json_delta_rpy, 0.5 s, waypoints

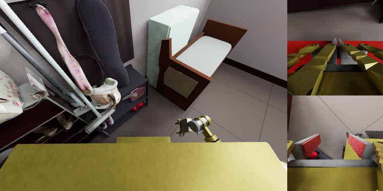R 298 -298 -287, 13 16 -98, -99 3 -13, 70. L 55 537 -541, 32 26 -91, 61 -79 -1, 0. Base. Camera 63 -2 597, 55 0 -83, -1 -100 0

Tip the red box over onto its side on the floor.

{"right": {"position": {"x": 0.2, "y": 0.0, "z": 0.1}, "grip": 0.86}, "left": {"position": {"x": 5.5, "y": 4.1, "z": -2.7}, "rotation": {"roll": -0.7, "pitch": 0.5, "yaw": 0.0}}}
